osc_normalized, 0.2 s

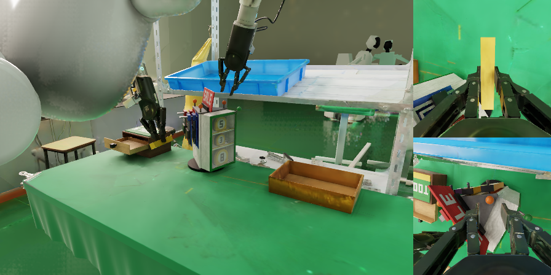R 499 -67 295, 17 33 -93, 9 -94 -31, 33. L 312 102 128, -19 -48 -85, -10 88 -47, 20. Camera -435 -534 422, 82 49 -28, 51 -86 0

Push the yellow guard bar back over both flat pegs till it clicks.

[0.000, 0.000, 0.000, 0.000, 0.000, 0.000, 0.33, 0.036, 0.009, 0.058, -0.200, -0.051, 0.065, 0.82]
